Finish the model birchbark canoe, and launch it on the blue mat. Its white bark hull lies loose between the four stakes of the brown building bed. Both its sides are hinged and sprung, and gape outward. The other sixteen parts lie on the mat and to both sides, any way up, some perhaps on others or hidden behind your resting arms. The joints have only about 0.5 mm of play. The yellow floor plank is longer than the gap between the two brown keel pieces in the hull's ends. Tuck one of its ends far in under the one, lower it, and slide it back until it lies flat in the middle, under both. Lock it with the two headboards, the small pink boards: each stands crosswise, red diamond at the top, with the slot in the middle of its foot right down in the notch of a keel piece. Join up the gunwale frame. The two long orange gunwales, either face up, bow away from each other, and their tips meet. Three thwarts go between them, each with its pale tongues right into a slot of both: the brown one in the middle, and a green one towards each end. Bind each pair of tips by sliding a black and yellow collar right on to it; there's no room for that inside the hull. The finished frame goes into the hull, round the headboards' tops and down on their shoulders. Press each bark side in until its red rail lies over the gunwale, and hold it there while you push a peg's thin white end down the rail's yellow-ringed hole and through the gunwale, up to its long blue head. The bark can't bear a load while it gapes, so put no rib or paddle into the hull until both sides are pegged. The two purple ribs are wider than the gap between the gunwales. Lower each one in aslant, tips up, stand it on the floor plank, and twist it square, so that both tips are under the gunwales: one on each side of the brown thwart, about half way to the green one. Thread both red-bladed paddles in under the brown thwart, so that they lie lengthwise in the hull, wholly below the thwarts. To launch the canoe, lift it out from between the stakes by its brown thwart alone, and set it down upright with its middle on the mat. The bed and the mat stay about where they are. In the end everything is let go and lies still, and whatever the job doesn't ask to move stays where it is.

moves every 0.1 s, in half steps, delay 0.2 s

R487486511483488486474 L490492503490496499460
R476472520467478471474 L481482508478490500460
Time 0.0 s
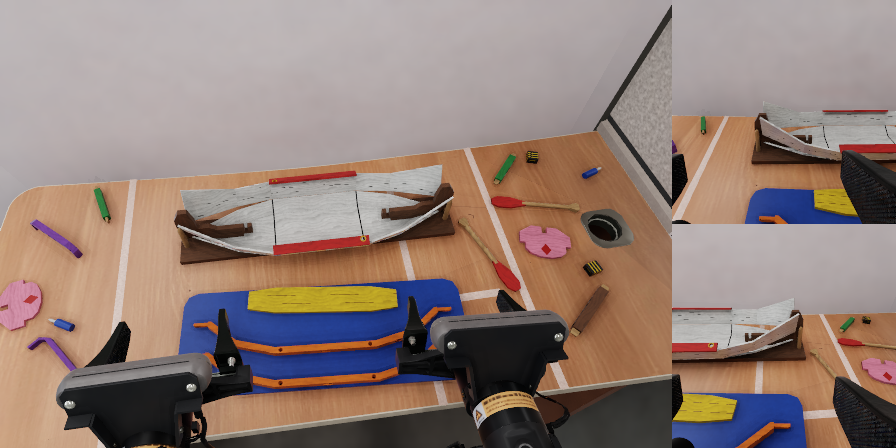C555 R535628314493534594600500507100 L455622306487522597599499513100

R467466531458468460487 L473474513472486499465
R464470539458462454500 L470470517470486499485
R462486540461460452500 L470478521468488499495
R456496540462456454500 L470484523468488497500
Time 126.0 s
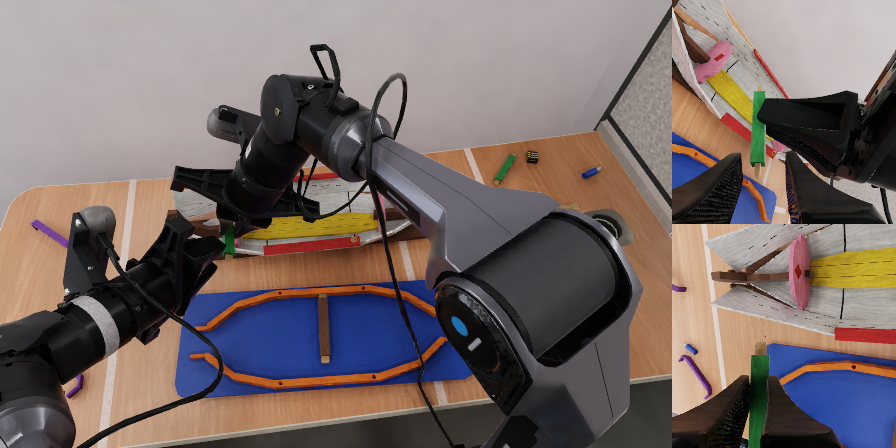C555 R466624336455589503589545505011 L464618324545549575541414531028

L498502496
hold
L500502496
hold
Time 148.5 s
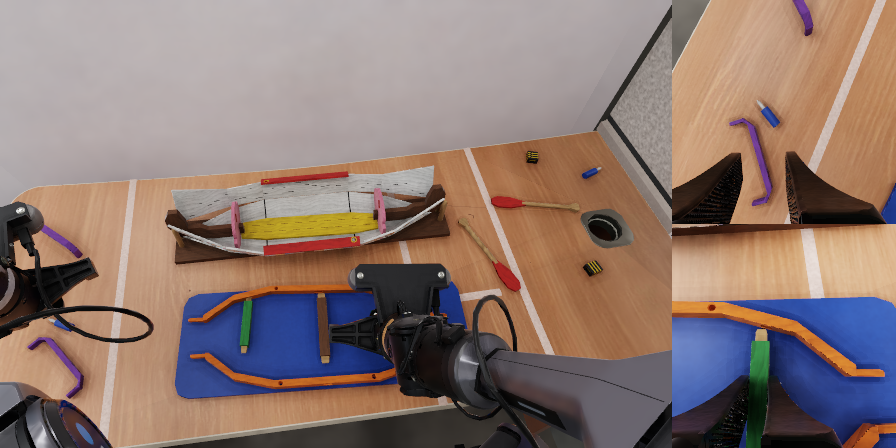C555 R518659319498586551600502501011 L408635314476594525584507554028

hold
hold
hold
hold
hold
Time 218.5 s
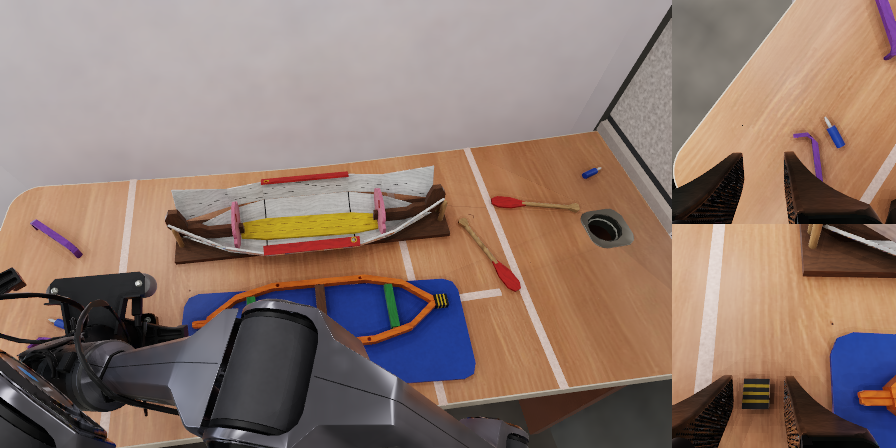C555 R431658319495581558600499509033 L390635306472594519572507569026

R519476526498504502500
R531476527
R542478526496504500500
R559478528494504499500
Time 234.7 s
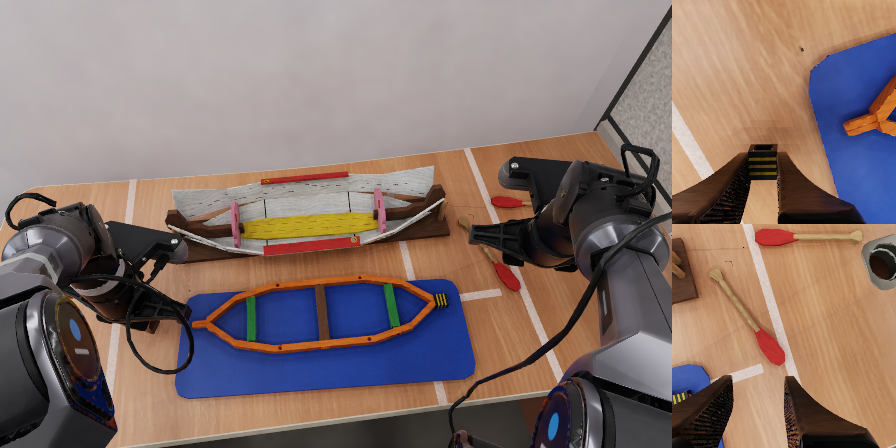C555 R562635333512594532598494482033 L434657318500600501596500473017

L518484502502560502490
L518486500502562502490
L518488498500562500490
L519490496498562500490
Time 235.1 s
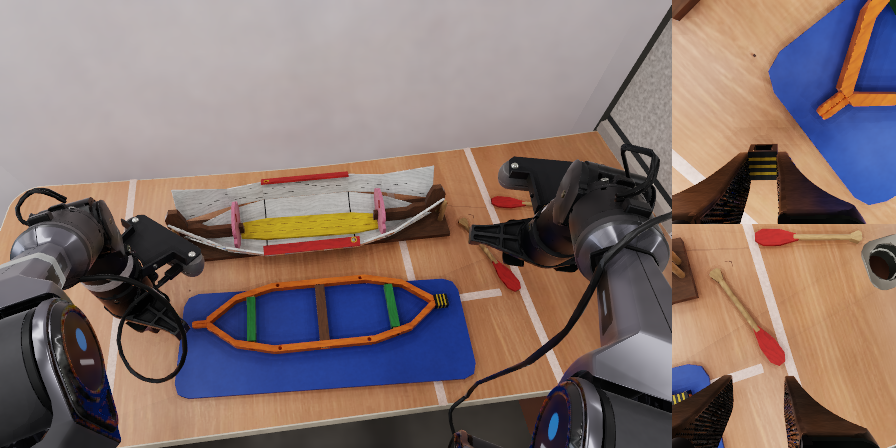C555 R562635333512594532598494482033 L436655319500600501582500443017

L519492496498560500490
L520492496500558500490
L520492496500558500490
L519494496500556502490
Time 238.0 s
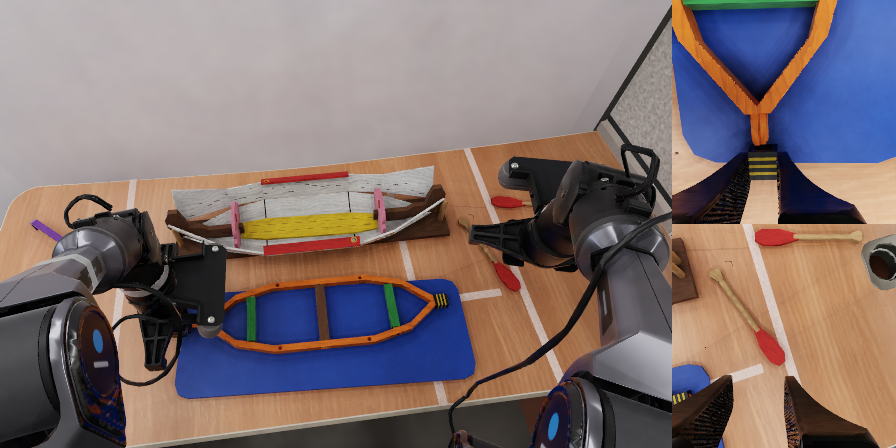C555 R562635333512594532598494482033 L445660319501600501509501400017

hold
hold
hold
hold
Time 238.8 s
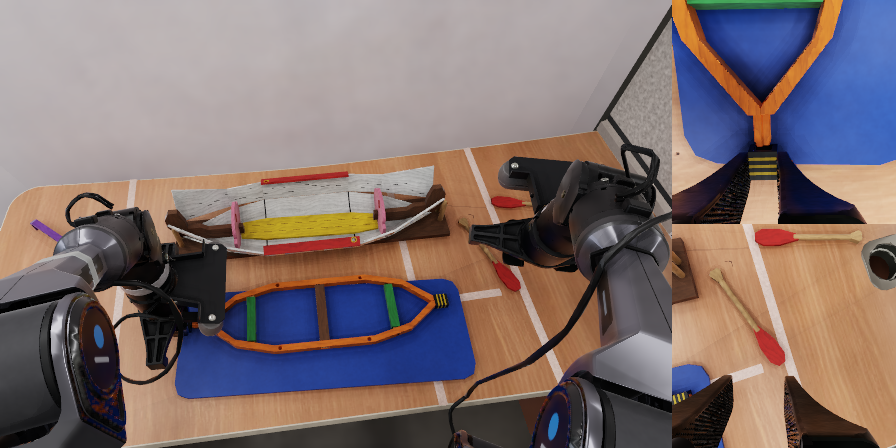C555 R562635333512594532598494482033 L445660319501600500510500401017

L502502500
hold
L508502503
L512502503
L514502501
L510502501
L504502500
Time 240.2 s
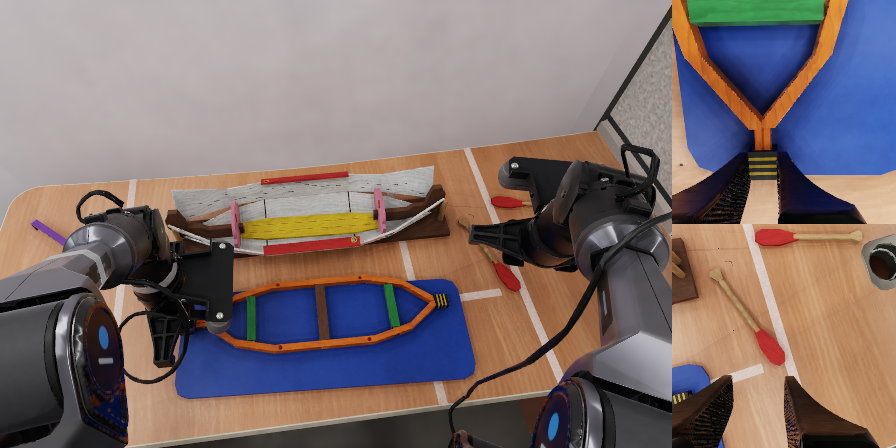C555 R562635333512594532598494482033 L447660320501600500510500400017

L520502500
L520502498
L514502497
L508502497
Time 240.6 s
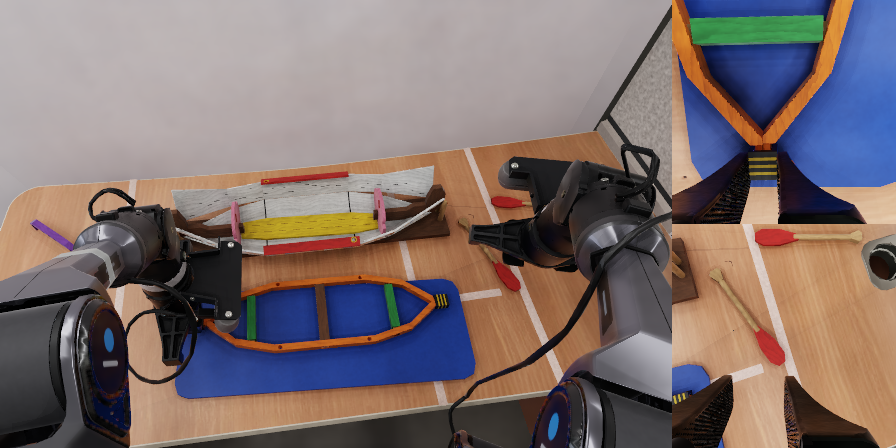C555 R562635333512594532598494482033 L450660320500600500510500400017

L504502496
L504502496
L504502496
L502502496
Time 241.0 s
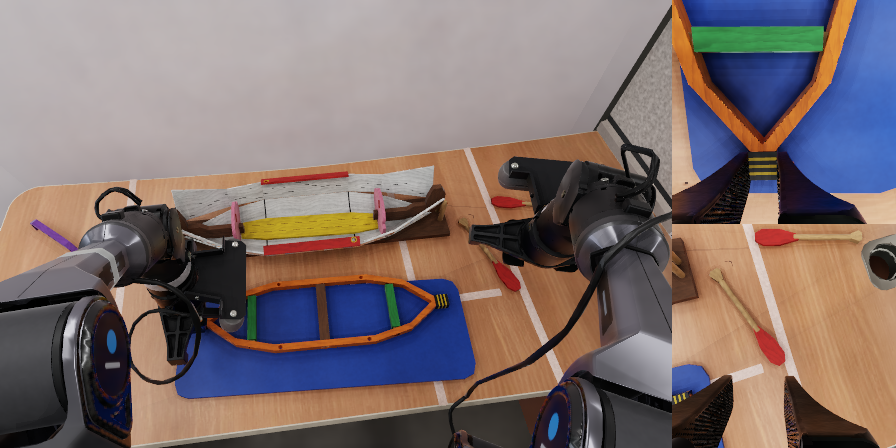C555 R562635333512594532598494482033 L450660320500600500510500400017

L502502496
L502502496
hold
hold
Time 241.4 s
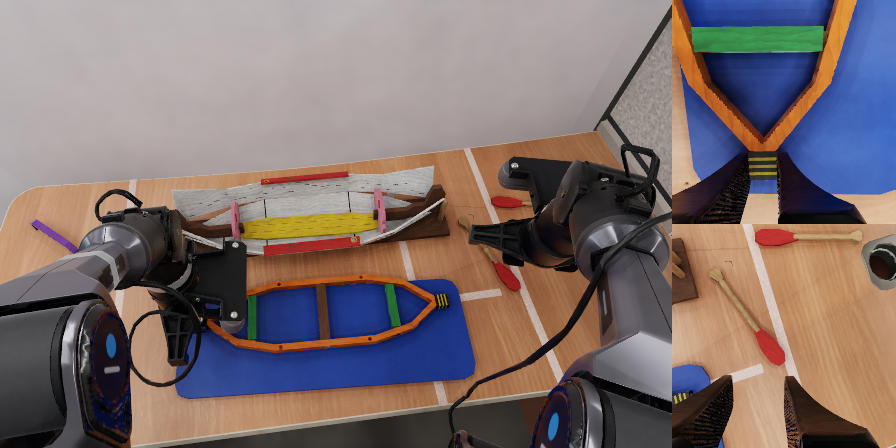C555 R562635333512594532598494482033 L451660320500600501510501400017

hold
hold
L500502498500498498516
L500502498500500498516
L500500498500500498511
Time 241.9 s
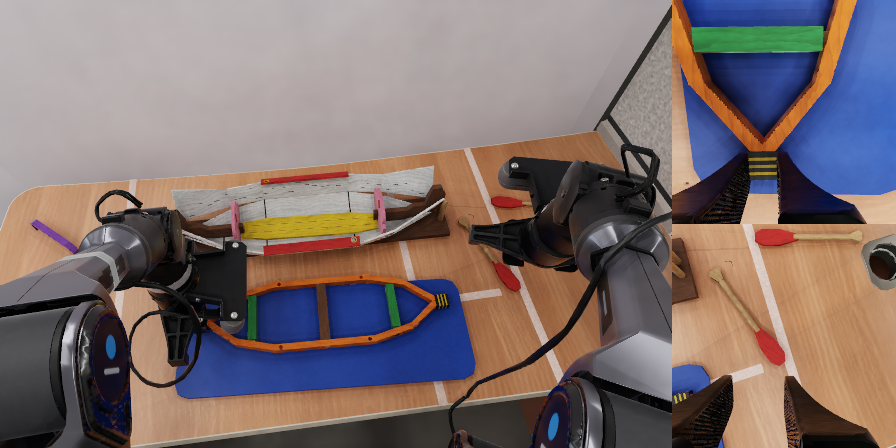C555 R562635333512594532598494482033 L451660320500600501510501400019

L497496508
L497496508
L497496508
R451510489498494502516 L493474507504492500500
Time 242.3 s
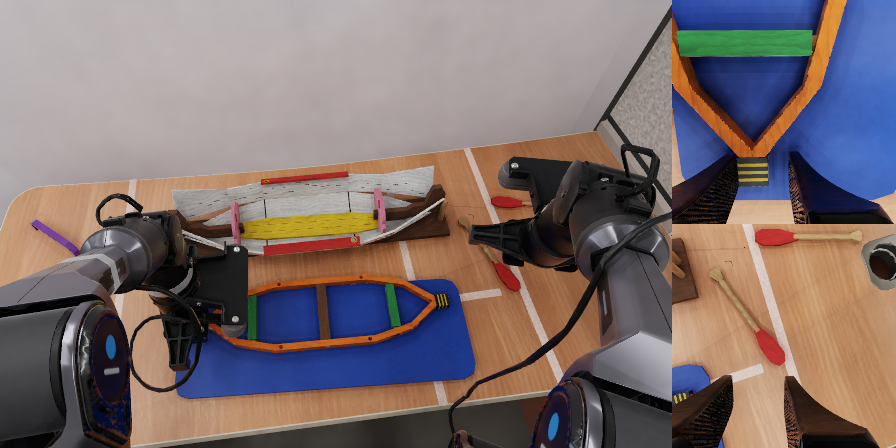C555 R562635333512594532598494482033 L451661319501600500510500400031

R402520480498488504516 L489450507504484500500
R366528472498484504508 L479442506508456499500
R360530470498484504500 L470444501512432499500
R362530470498486504500 L464452498514418497500
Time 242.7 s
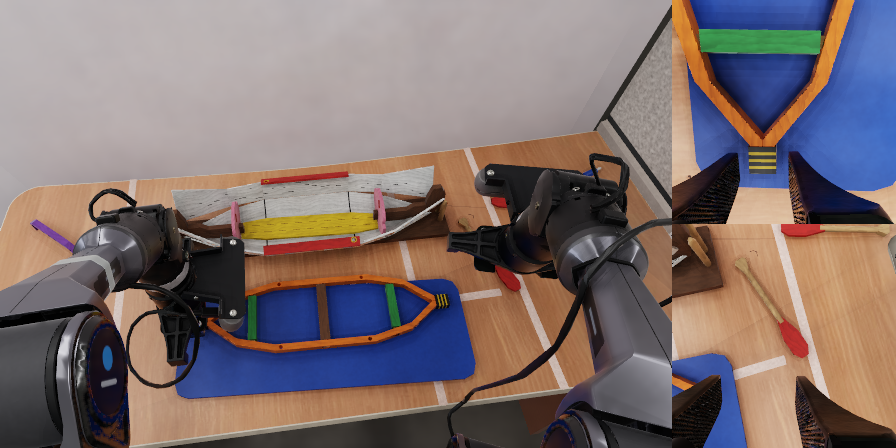C555 R552637331508595532599496486048 L450657320501600502515502401031

R362530470498486504500 L462456500517412496500
R362530470498486504500 L460460500517412494500
R360530470498486504500 L460462502519412494500
R361536468496486504500 L460462502519412492500
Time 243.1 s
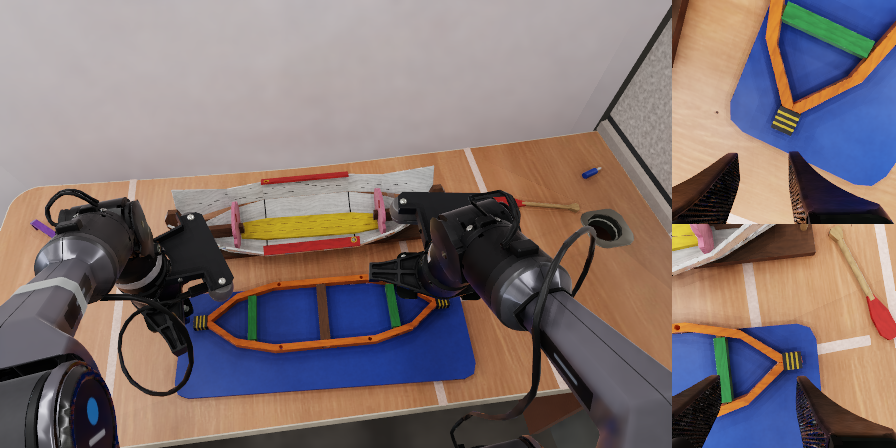C555 R528642325503595530600498497049 L444650320499599511555510417031

R361540468496488504500 L462462502519410492500
R382540476498490502500 L462462500519412490500
R399536484500492502500 L460462502521412490500
R440524494 L457460504523412488500
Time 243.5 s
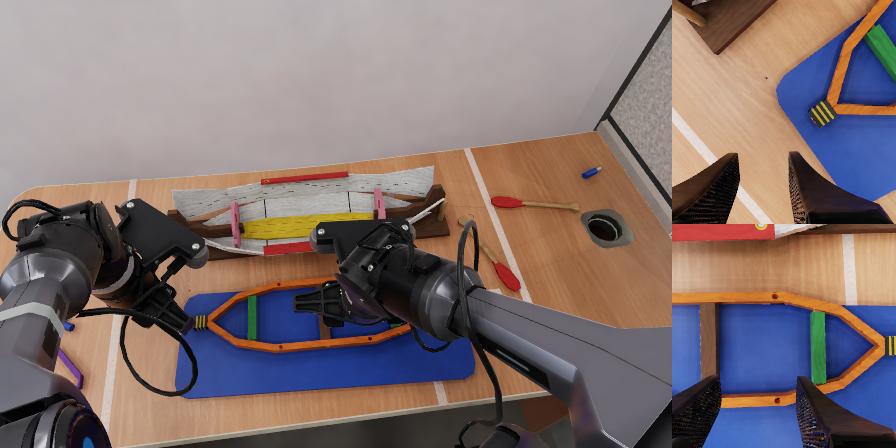C555 R505648319499596528600500506049 L438645320495598518588513455032

R470512501 L457460504525412488500
R489504505 L457460506525412488500
R495500506 L457460508527412487500
R495500506 L467468509521442492500
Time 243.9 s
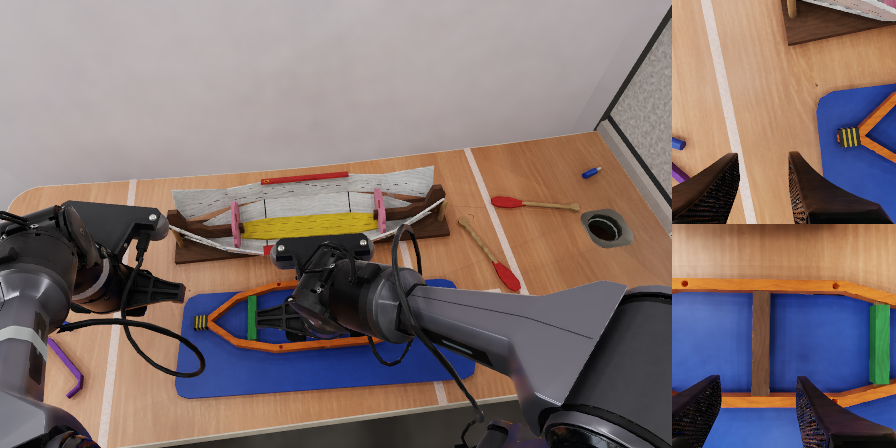C555 R496652317497596528600501508049 L432640320490596524599510503032

R497502506 L479478508514470497500
R498502504 L491484509508490501500
L495486508506496503500
L495488508506496503500
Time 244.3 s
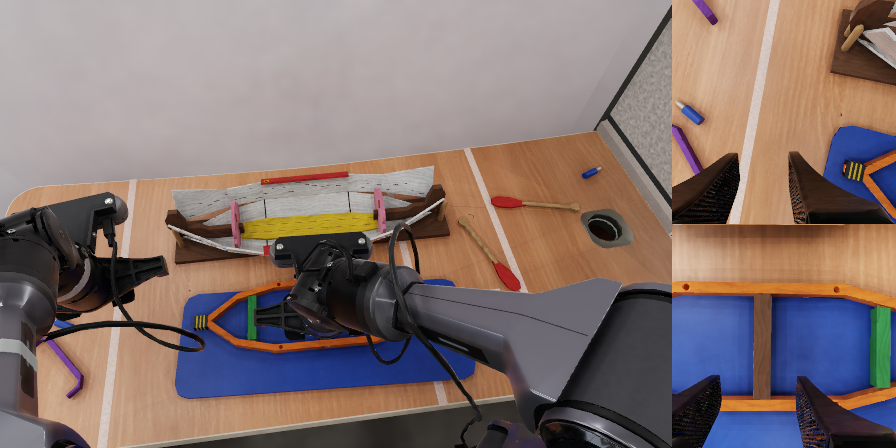C555 R496652318497596528600500508049 L428637320486595528594504534032

L495488508506498503500
L495490506
L497492506
L498496502
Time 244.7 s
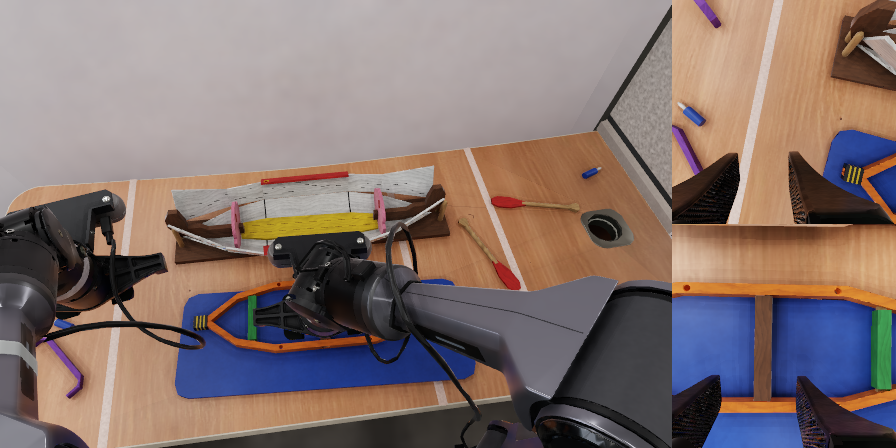C555 R496652318498596528600500508049 L427636320485595529593504535032

hold
hold
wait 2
R500510518500500500481
R500522538500500500481
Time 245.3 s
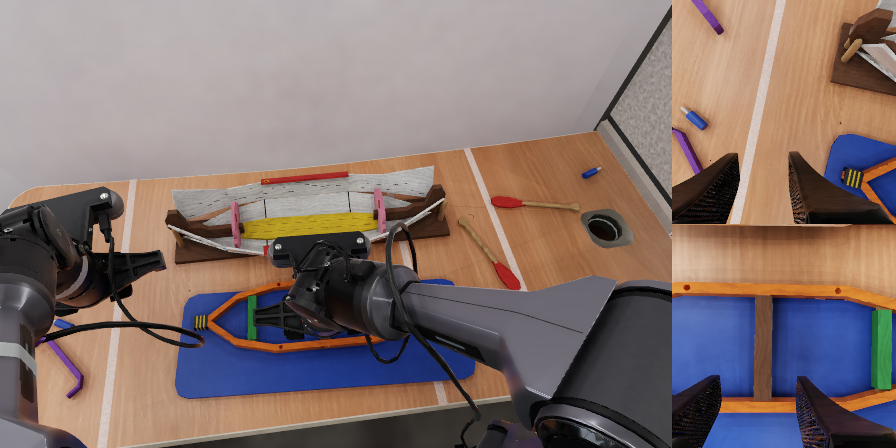C555 R495652318498596528600500508049 L427636321484594530593504535032

R498532540500500500490
R497534534
R498530522
R498524516
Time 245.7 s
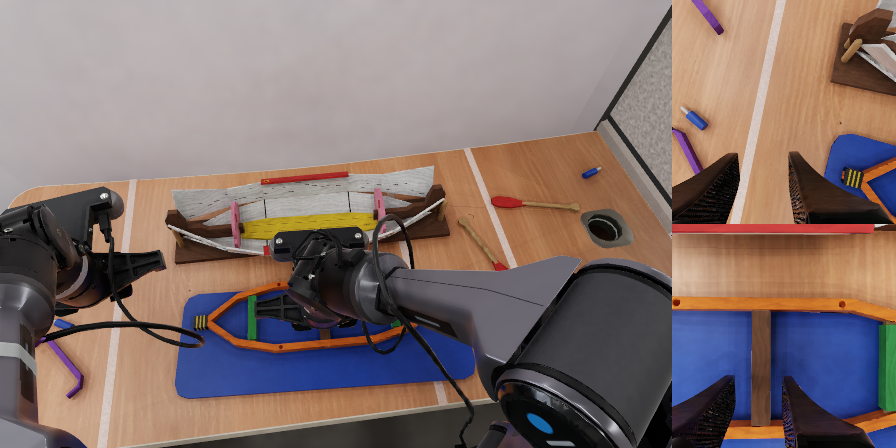C555 R495656322498596527600500508030 L427636321484594530593504535032

R499516510
R501510506
R504506502
R506504501
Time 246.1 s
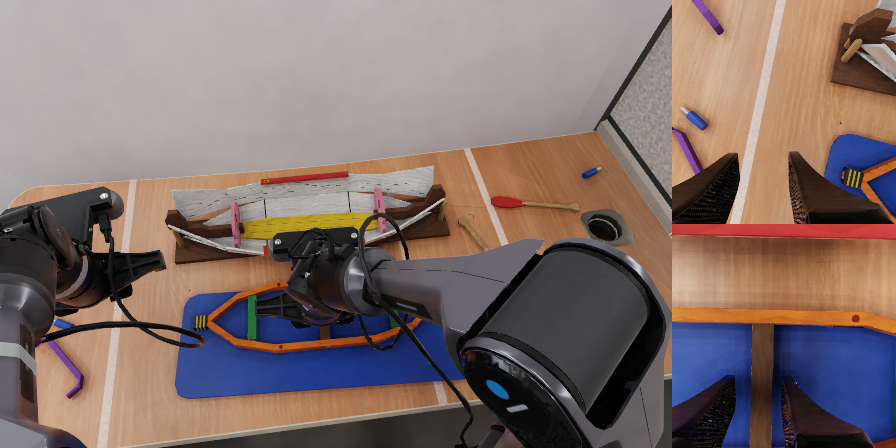C555 R494660324498596528600500509030 L427636321484594530593504535032

R506502501
R506504499
R506504499
R504502498
R504502498498500500470
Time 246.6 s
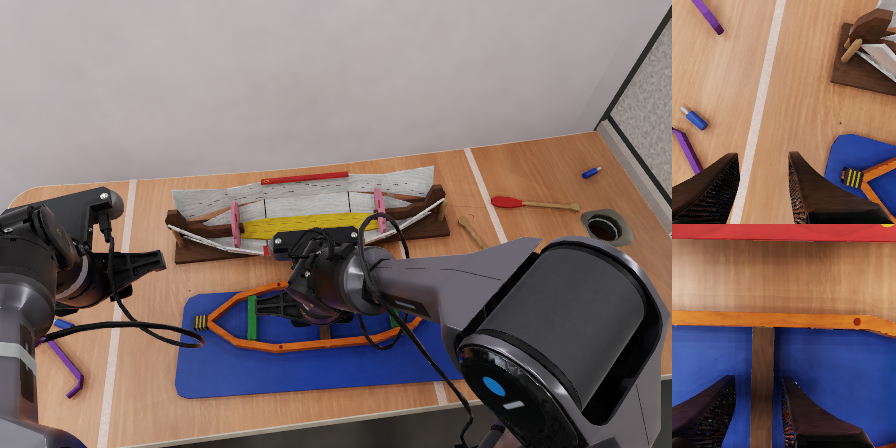C555 R494660325497596528600500509030 L427636321484594530593504535032

R502502498498500500470
R502502498500500500485
R500500496500500502487
R500500498500500502487
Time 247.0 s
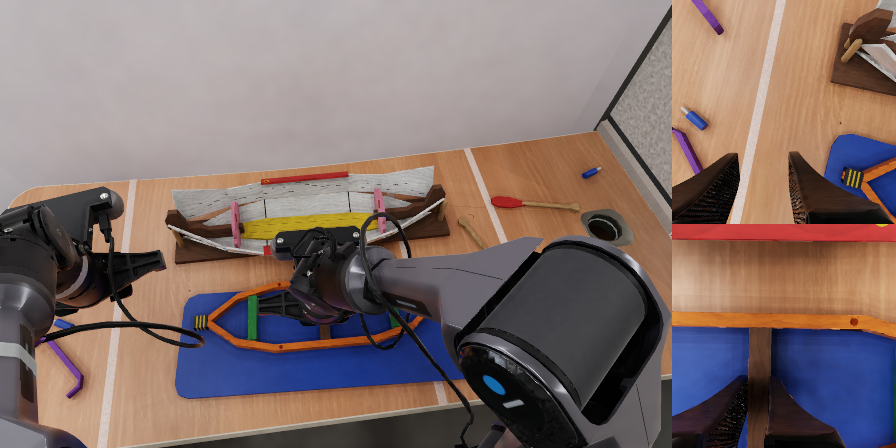C555 R495660325498596528600500509013 L427636321484594530593504535032

R500502498500500500487
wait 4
R500476498
R502454498
R502424504
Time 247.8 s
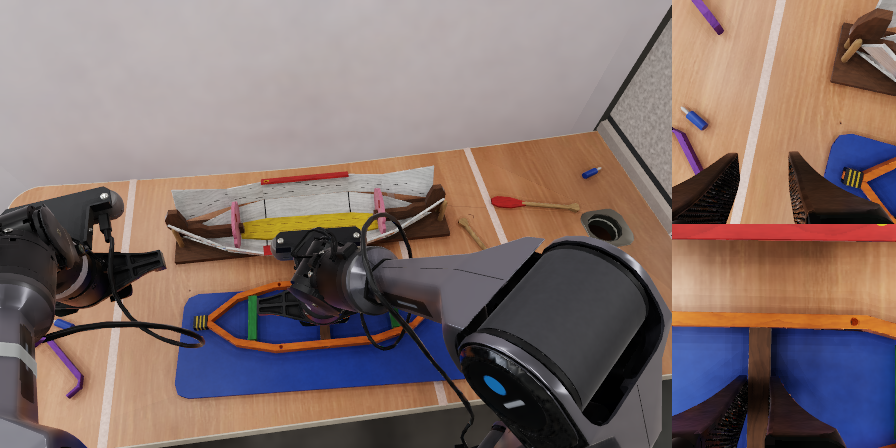C555 R495660325497596528600500509014 L427636321484594530593504535032

R498398516
R492388535
R491390547
R489404565502498500490
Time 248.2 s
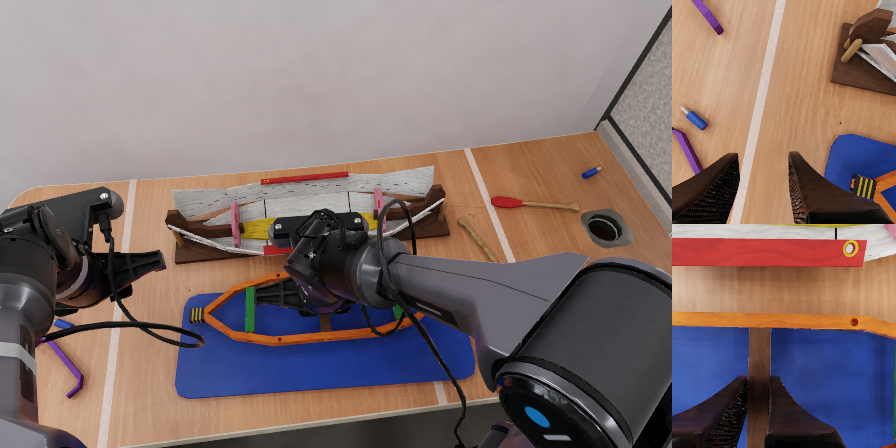C555 R495650325498596527600500508014 L427636321484594530593504535032

R488416577
R487438591502496500490
R486456597
R486474601
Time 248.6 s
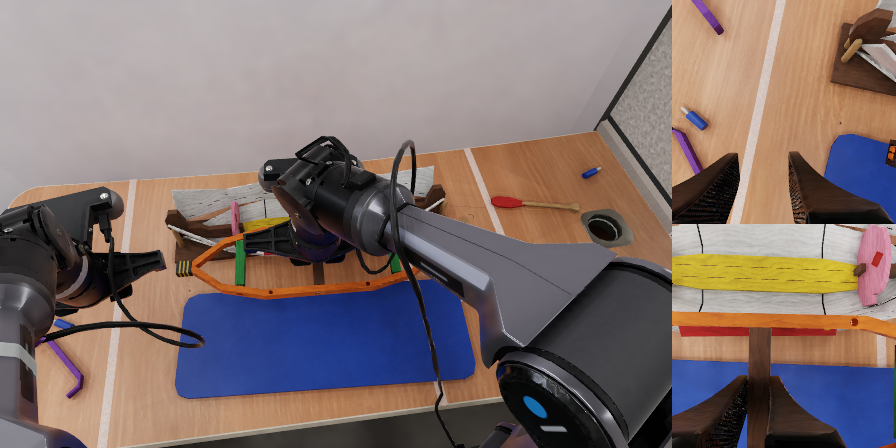C555 R493636336497596528600500509014 L427636321484594530593504535032

R486486603
R485500593502496500490
R486510583
R491526553
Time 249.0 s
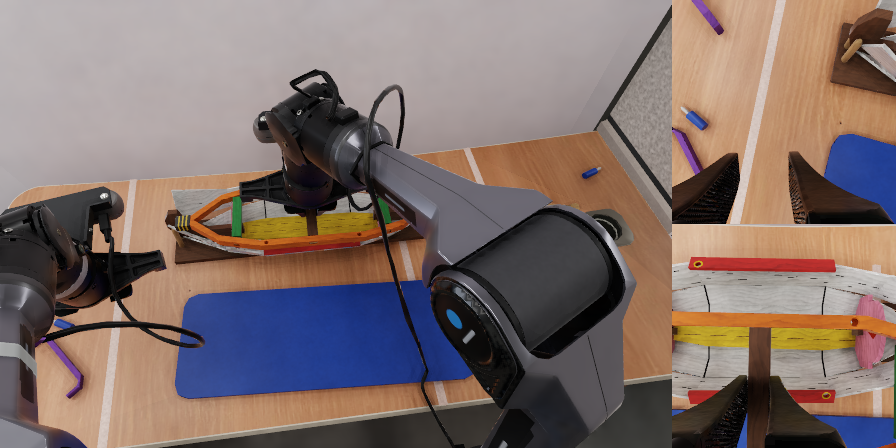C555 R490634353497596527600500510014 L427636321484594530593504535032

R493536531
R494522518
R495506512
R497494510
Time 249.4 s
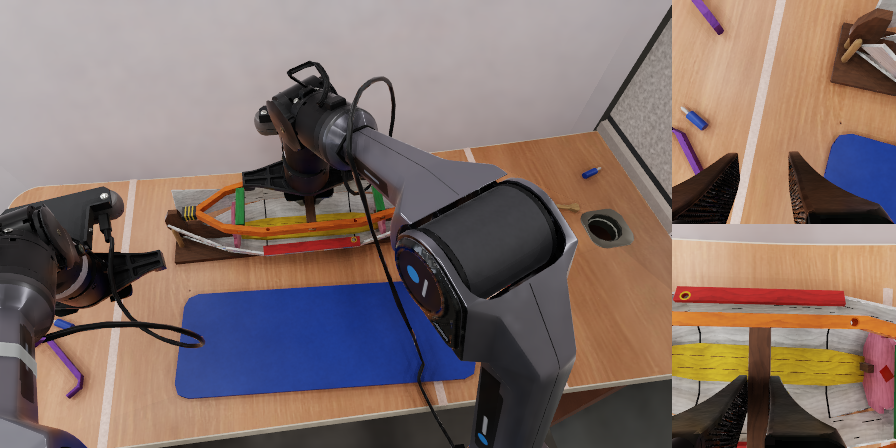C555 R489641360497596526599500511014 L427636321484594530593504535032

R497488510
R497488508
R497490506
R497490506
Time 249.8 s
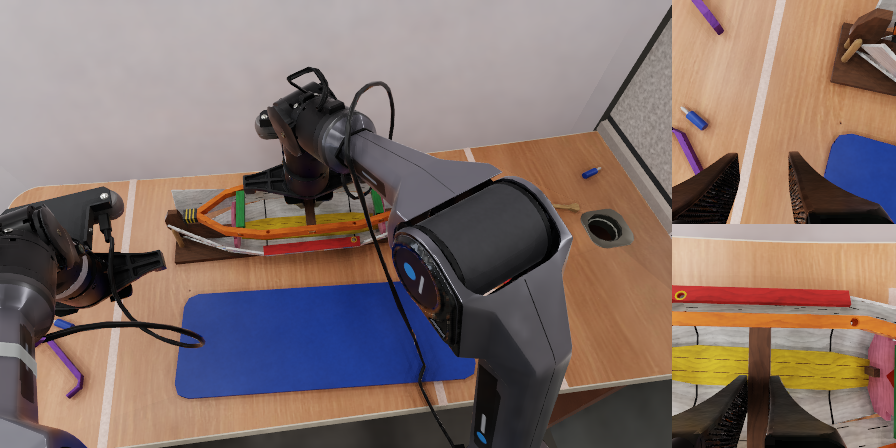C555 R489642361497596526599500511014 L427636321484594530593504535032

R497490506
R497492506
R498494504
hold
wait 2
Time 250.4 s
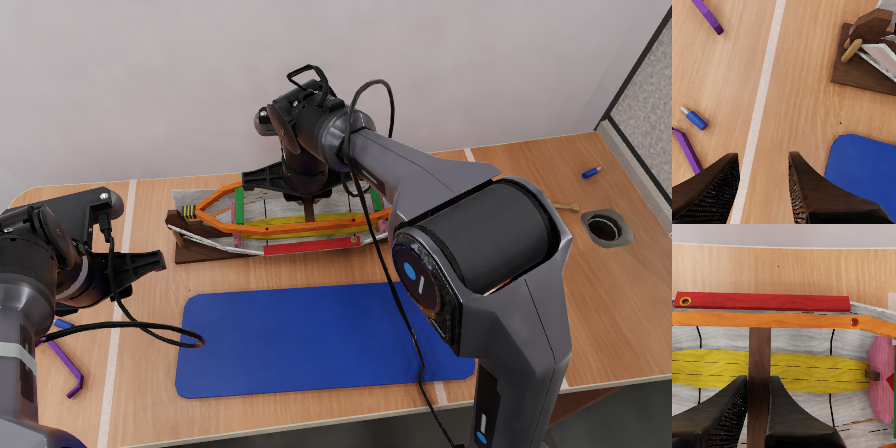C555 R489641362496596527599500511014 L427636321484594530593504535032

hold
R500504500
R500508500
R500512500
R500518498
R500524496
R502528496
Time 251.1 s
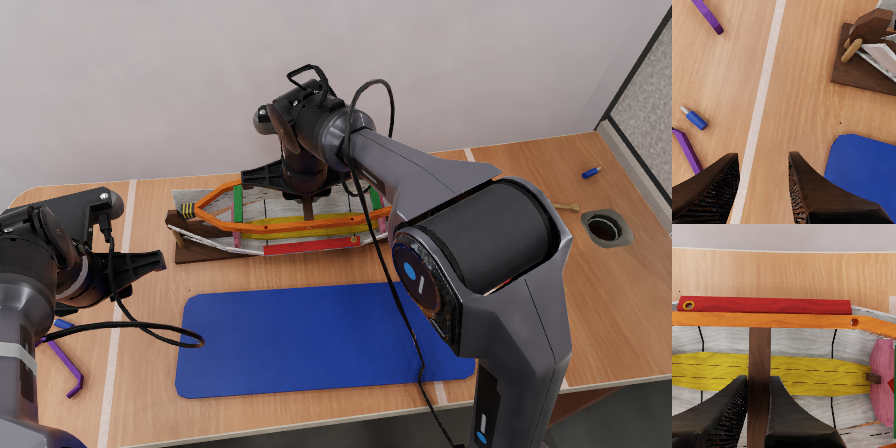C555 R488641362496596529599501512014 L427636321484594530593504535032

R502528496
R503524494
R505520494
R505516494
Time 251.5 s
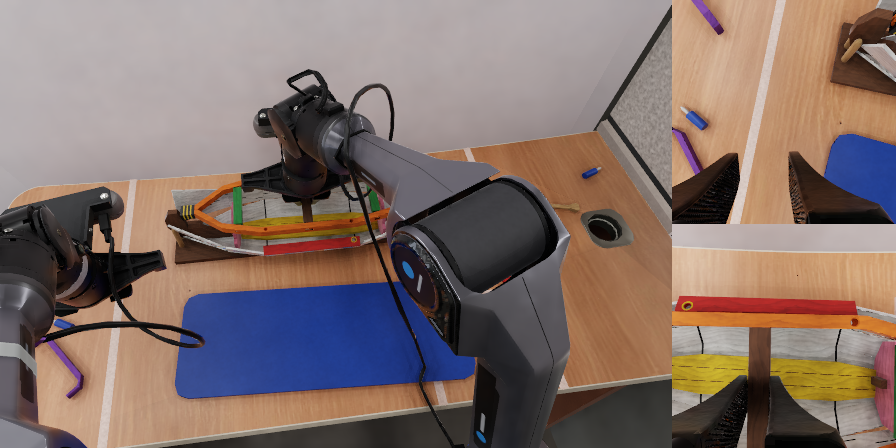C555 R488643362495596529599502512014 L427636321484594530593504535032

R505516494
R505516494
R505516494
R504512496
R502508498
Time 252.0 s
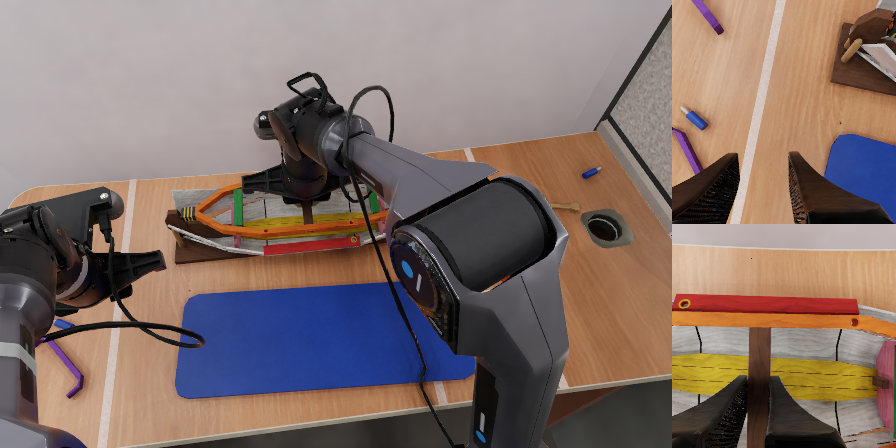C555 R488644362495596529599501512014 L427636321484594530593504535032

hold
hold
hold
hold
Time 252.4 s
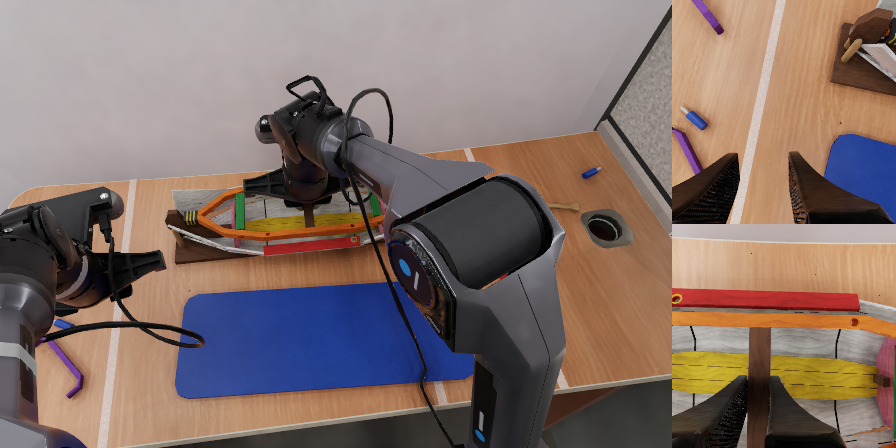C555 R489645362496596528599501512014 L427636321484594530593504535032

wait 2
R498506500
R498512500
R500514500
R500512500
R500514500
R500514500
R500516500
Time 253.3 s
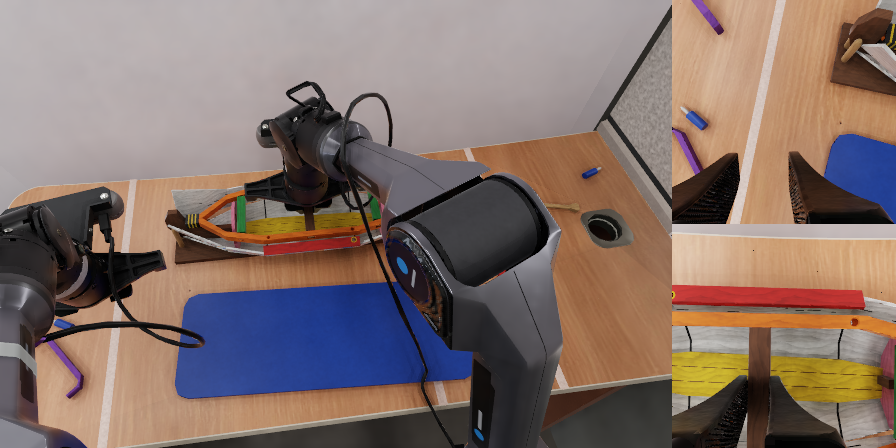C555 R489647362496596528599500512014 L427636321484594530593504535032

R500512500
R500506500
hold
hold
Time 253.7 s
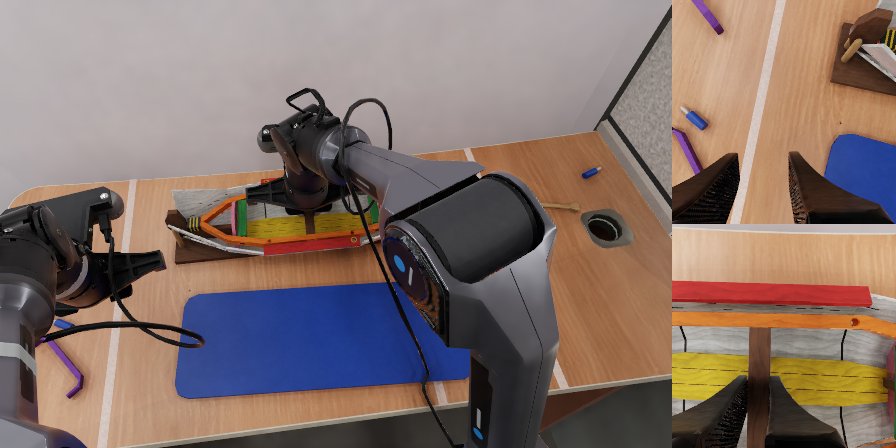C555 R489649362496596528599501511014 L427636321484594530593504535032

hold
R500500500500502500517
R500500500500502500517
R500500500500502500512
hold
